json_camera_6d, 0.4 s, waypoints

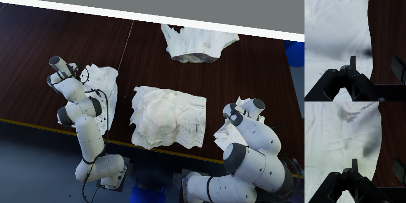R 603 146 1122, 0 39 92, -84 -50 21, 62. L -681 -190 1273, -11 24 97, -96 -29 -4, 62. Camera 1218, 0 -39 -92
{"right": {"position": [0.603, 0.146, 1.122], "rotation": [-0.544, 0.773, -0.327, -0.839, -0.500, 0.213], "gripper": 0.062}, "left": {"position": [-0.681, -0.190, 1.273], "rotation": [-0.267, 0.928, -0.259, -0.958, -0.286, -0.036], "gripper": 0.062}}

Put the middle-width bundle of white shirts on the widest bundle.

{"right": {"position": [0.603, 0.146, 1.122], "rotation": [-0.543, 0.773, -0.328, -0.840, -0.500, 0.213], "gripper": 0.062}, "left": {"position": [-0.681, -0.196, 1.275], "rotation": [-0.278, 0.931, -0.237, -0.956, -0.293, -0.030], "gripper": 0.062}}
